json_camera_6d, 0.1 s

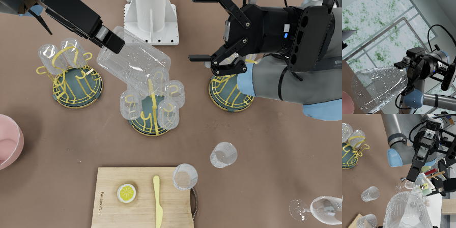R -89 -106 341, 73 46 50, 42 28 -86, 68. L 31 -137 362, -100 3 -8, 2 -86 -51, 88. Camera 815, 7 -41 -91
{"right": {"position": [-0.089, -0.106, 0.341], "rotation": [0.543, -0.840, -0.014, 0.415, 0.284, -0.864], "gripper": 0.068}, "left": {"position": [0.031, -0.137, 0.362], "rotation": [0.083, 0.506, -0.858, 0.018, -0.862, -0.507], "gripper": 0.088}}

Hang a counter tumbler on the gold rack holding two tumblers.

{"right": {"position": [-0.089, -0.107, 0.339], "rotation": [0.545, -0.839, -0.011, 0.418, 0.283, -0.863], "gripper": 0.028}, "left": {"position": [0.031, -0.136, 0.364], "rotation": [0.083, 0.518, -0.851, 0.016, -0.855, -0.518], "gripper": 0.088}}
